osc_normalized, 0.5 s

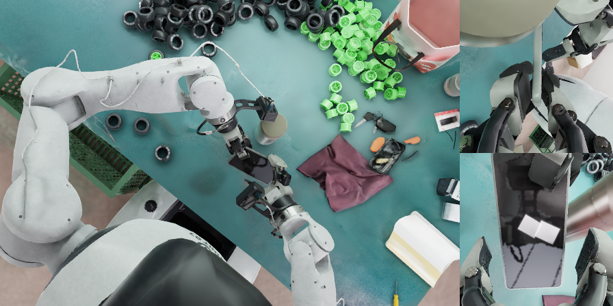R 318 -5 160, 32 83 -45, 89 -11 44, 99. L 318 51 196, -23 -64 -73, -41 -62 67, 8. Camera 255 45 1212, 4 3 -100, 62 -79 0

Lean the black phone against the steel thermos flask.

[-0.078, -0.281, 0.127, 0.003, 0.002, 0.001, -0.65, -0.004, 0.041, -0.011, -0.054, -0.081, -0.043, 1.00]
